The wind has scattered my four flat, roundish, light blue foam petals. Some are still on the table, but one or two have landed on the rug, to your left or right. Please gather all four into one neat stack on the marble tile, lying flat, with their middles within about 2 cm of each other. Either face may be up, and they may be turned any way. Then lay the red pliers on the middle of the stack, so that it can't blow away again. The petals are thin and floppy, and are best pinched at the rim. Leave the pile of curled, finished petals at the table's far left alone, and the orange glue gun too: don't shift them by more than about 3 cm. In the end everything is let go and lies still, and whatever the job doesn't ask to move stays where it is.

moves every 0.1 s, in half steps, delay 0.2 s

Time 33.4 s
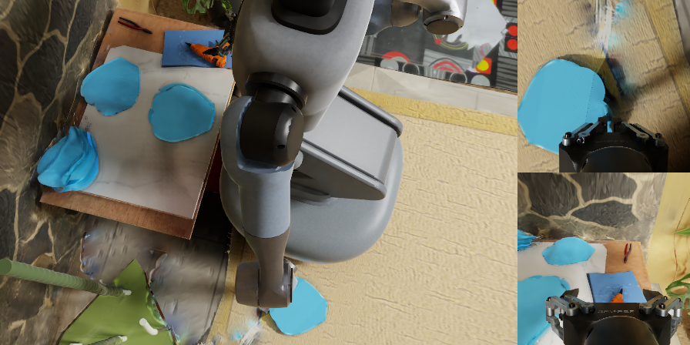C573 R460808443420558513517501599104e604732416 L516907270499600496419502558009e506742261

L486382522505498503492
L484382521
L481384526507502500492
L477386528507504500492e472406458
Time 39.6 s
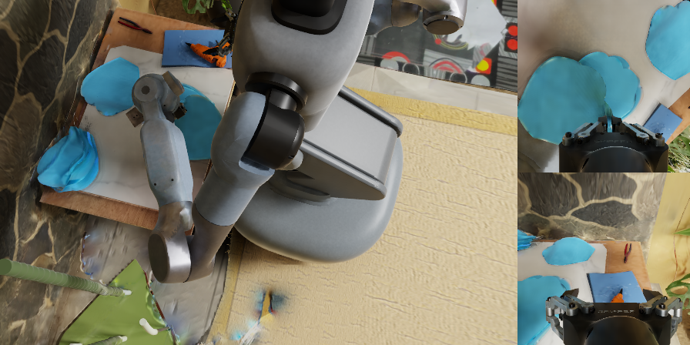C573 R460808443420558513517501599104e604732416 L444811395498593536445468577008e464746279

L463534552493498507492
L463534552494498506492
L467540543491500503492
L473540535490500501492e468498560
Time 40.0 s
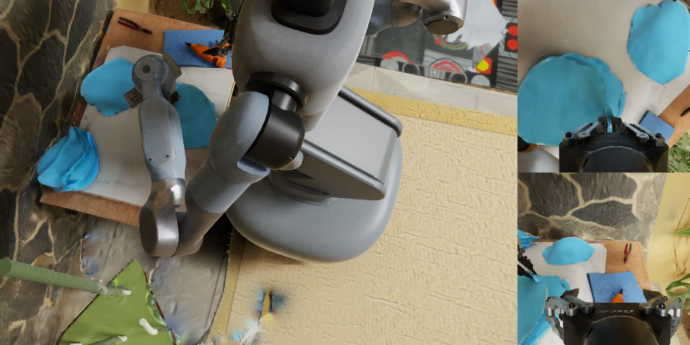C573 R460808443420558513517501599104e604732416 L436818408491594532446468578008e457749293

L476536525490500501492e467492550
L478528519490498501492
L485522516493498500492
L489520510493500500492
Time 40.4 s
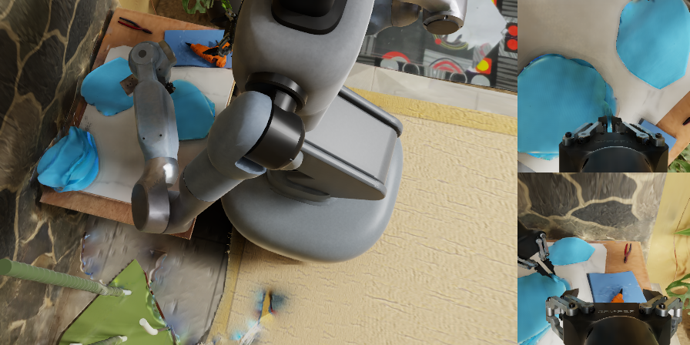C573 R460808443420558513517501599104e604732416 L432824413491596527447473580008e452750303

L492520505493500500492
L495518504493500500492e478486519
L495516504493500500492e475482517
L491514503
